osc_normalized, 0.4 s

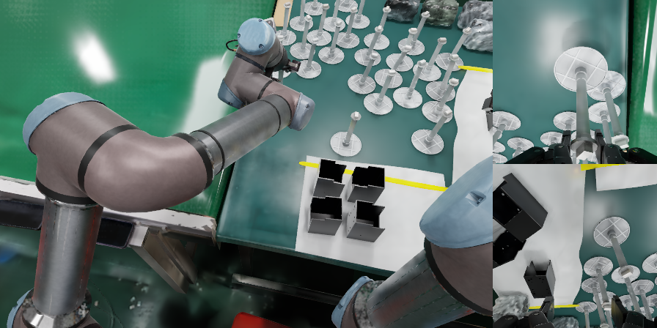R 566 -588 219, 59 -20 -78, 32 95 0, 65. L 796 -57 164, 56 -25 -79, 41 91 0, 28. Camera 9 8 880, 53 4 -85, 2 -100 -4

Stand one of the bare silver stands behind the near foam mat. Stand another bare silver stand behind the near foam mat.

[0.000, 0.000, 0.000, 0.000, 0.000, 0.000, -0.49, -0.243, -0.849, -0.061, 0.006, -0.005, -0.239, 1.00]
